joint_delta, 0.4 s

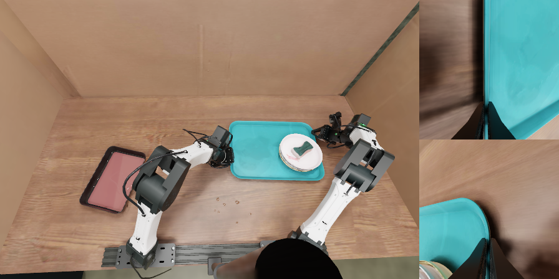R joints -37 147 115 -42 -43 -17, 497 -489 22, 57 41 -71, -6 -84 -54, 6. L joints -36 123 76 -19 20 -40, 352 -71 24, 11 -51 -85, -2 -86 51, 5. Camera -1 37 847, 50 -2 -87, -3 -100 1

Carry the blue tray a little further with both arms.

R501492511482497499494 L497480499499494498495
